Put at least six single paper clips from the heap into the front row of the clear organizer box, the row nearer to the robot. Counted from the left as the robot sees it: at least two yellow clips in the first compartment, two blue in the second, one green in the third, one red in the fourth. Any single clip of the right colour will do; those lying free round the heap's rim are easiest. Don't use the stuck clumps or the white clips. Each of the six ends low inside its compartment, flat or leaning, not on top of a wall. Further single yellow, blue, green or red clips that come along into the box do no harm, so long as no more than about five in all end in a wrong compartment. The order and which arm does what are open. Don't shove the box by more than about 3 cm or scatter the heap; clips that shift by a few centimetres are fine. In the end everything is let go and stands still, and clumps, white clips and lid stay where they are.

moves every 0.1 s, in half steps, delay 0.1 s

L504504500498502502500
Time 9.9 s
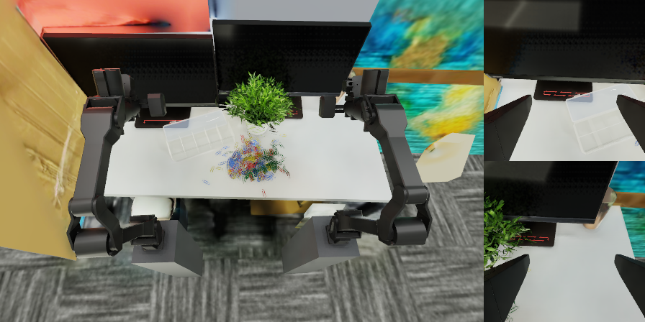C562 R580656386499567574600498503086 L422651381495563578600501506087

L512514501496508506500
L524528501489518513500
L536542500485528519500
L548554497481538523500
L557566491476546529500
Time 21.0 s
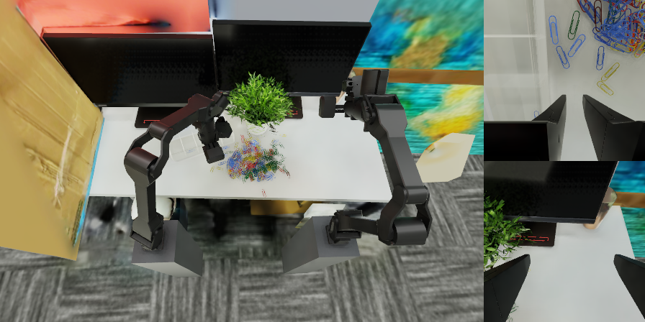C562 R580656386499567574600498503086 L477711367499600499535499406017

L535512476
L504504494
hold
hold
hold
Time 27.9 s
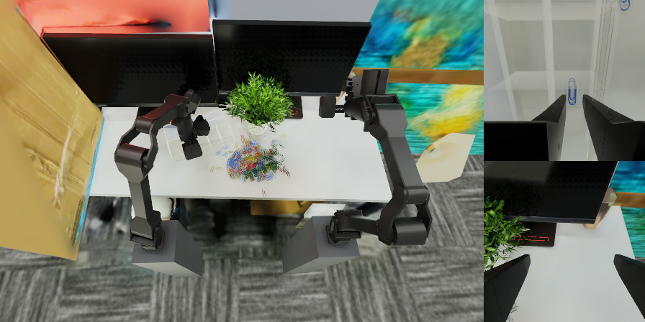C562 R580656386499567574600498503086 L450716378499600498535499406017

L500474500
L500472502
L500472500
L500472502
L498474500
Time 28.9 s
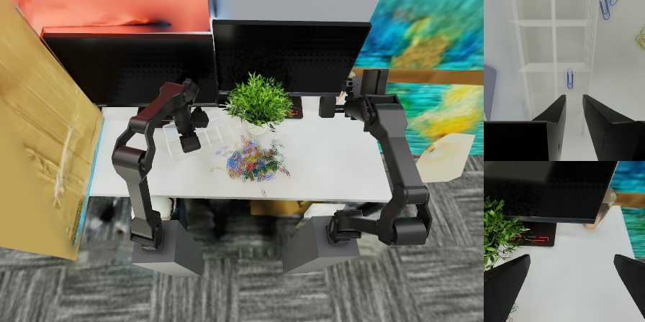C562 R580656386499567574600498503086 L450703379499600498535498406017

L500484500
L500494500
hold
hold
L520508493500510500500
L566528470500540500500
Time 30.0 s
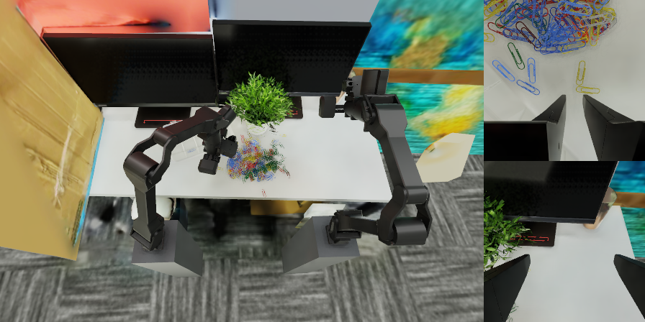C562 R580656386499567574600498503086 L478715360499600498470498405017

L504504494
hold
hold
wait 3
L500510502
L500524502500502500500
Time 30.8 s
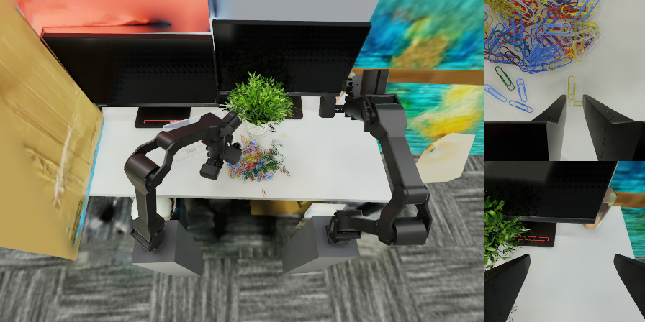C562 R580656386499567574600498503086 L478716359499600499469499405017

L500530502
L500530500
L500518500500502500500
L500512500
L500510500
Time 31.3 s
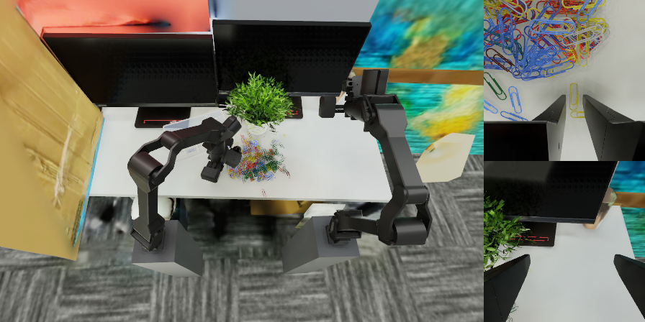C562 R580656386499567574600498503086 L478721359499600499468499405017

L500510500
L500508500
L502504500500500500491
L500502500500500500491
hold
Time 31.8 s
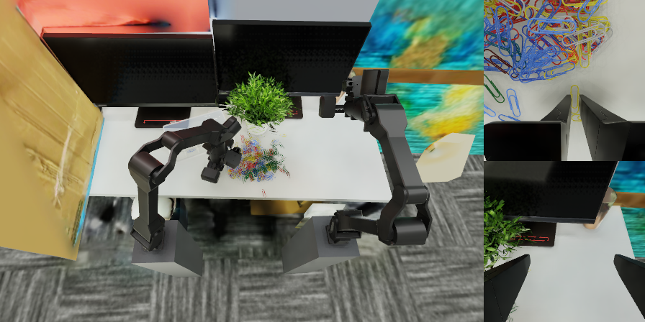C562 R580656386499567574600498503086 L478723359499600499468499405007

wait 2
L500496498
L500490498
L500482500
L500478502
L502474504
L504472504
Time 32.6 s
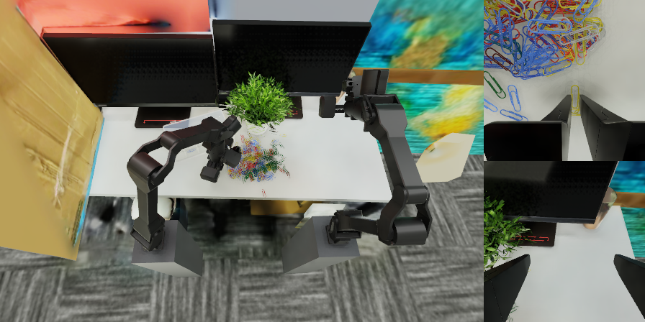C562 R580656386499567574600498503086 L478719359499600499468498405007

L502472502
L502474502
L500474502
L502474502
L502482502
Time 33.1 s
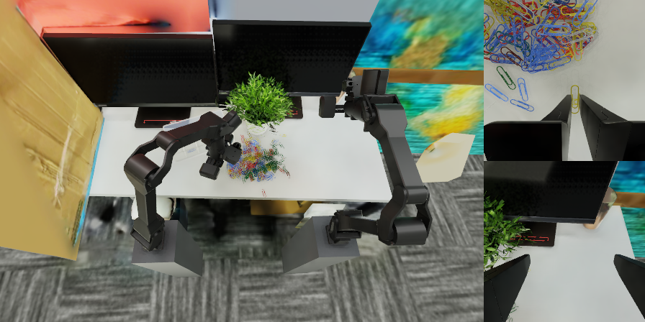C562 R580656386499567574600498503086 L478713359499600499468498405007

L502492502
hold
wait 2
L490496507500494500500
L462490526500480500500
L425484544500462500500
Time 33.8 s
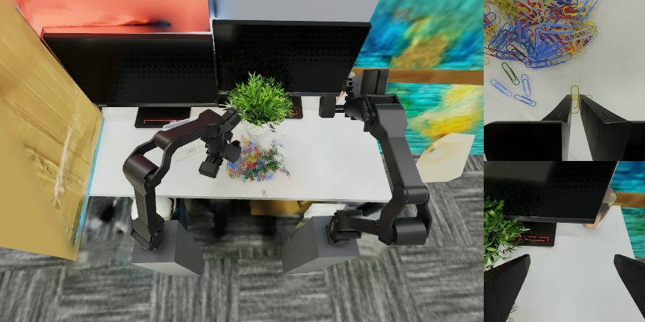C562 R580656386499567574600498503086 L476712361499600499472498404007

L395476556500448500500
L377474555500440500500
L367472544500438500500
L374474533500442498500
L399480518500452500500
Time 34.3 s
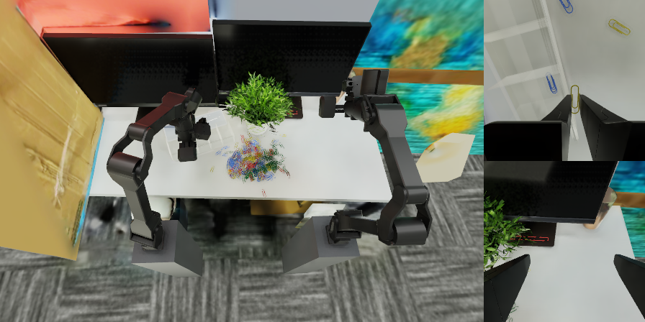C562 R580656386499567574600498503086 L445706373499600498522498402007

L435486508500470500500
L476494503500488500500
L496498502
hold
hold
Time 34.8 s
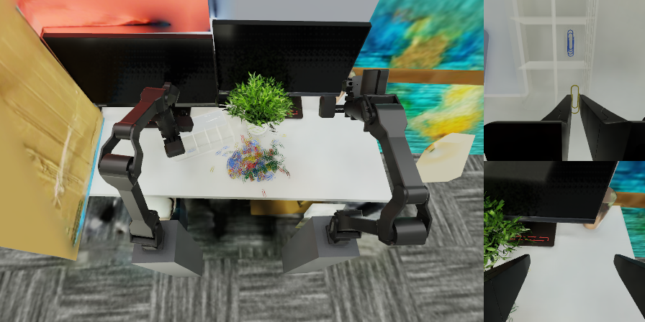C562 R580656386499567574600498503086 L438704374499600498535498406007

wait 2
L498512500
L496524500
L496530500
L496522500
L498520500
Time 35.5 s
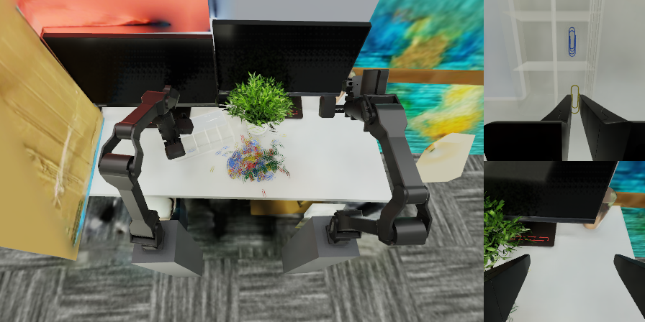C562 R580656386499567574600498503086 L437709374499600498535499406007

L500520502
L500524500
L500526500
L500526500
L500526498
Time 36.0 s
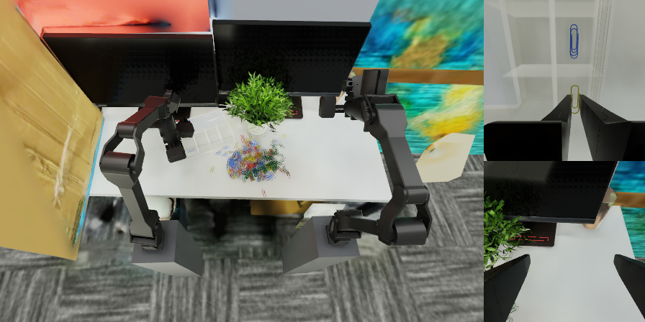C562 R580656386499567574600498503086 L437714374499600498535499406007

L500514500
L500508500
L500506500
L500504500500500500510
L500502500500500500510
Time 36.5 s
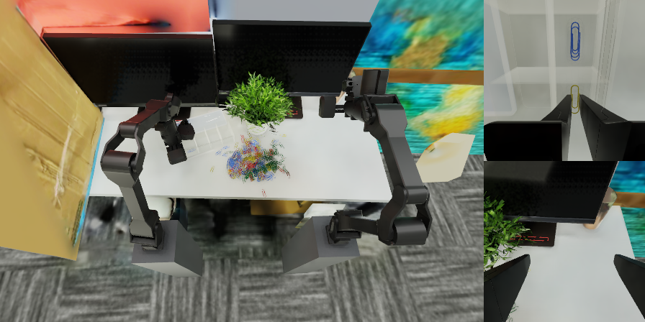C562 R580656386499567574600498503086 L437717374499600498535499406010

L500500500500500500506
hold
hold
hold
L498490500
L500482500
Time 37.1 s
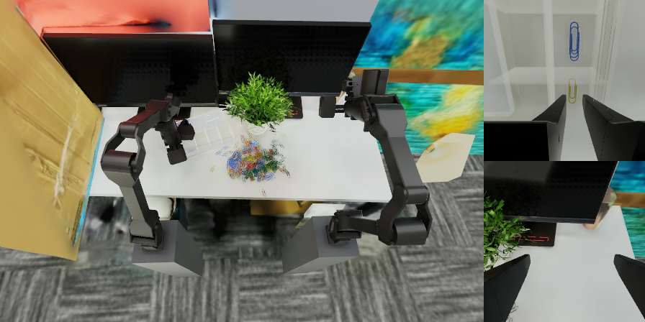C562 R580656386499567574600498503086 L437717374499600498535499406017

L500476502
L500474502
L500476500
L502476500
L500474500
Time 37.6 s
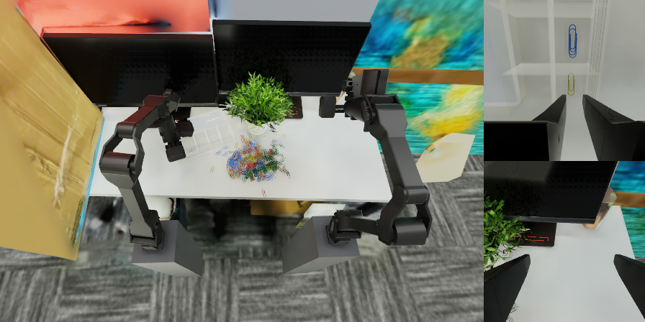C562 R580656386499567574600498503086 L437711374499600498535498406017

L500474500
L500484502
L500494502
hold
hold
